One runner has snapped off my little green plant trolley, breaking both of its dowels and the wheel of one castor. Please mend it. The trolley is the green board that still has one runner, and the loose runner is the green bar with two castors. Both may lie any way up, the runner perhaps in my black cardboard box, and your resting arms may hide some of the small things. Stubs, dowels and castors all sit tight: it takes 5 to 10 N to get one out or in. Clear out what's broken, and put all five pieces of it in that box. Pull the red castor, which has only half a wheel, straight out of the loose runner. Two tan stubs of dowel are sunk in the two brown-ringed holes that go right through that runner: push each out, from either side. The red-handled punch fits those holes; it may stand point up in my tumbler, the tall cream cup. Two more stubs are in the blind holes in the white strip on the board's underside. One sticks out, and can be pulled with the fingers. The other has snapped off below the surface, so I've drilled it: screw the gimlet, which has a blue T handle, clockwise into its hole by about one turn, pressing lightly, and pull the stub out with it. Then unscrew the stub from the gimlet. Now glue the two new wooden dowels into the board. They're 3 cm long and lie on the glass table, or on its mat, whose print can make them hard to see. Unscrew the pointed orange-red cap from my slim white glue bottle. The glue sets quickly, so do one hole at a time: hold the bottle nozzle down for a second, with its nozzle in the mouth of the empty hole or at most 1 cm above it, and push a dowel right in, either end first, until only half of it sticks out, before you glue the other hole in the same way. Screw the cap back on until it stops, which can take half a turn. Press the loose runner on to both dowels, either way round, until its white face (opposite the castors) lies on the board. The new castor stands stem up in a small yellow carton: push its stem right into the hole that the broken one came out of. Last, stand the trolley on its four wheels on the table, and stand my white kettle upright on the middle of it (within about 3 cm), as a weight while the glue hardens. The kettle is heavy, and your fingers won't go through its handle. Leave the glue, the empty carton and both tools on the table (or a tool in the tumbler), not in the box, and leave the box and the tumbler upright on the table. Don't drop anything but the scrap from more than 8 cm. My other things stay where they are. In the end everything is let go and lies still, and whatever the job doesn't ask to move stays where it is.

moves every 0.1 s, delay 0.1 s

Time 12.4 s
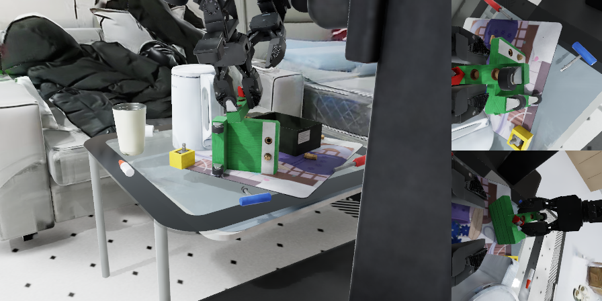C519 R519540521476567430412515544052e612483533 L512558491523593527406515530030e439477424

R499505494498499501500 L502501520503505500490
R499504495 L502501517502504500490
R499503496e500497502 L501500514502503499490
R499502496499500501500e500496502 L500500512502503500490
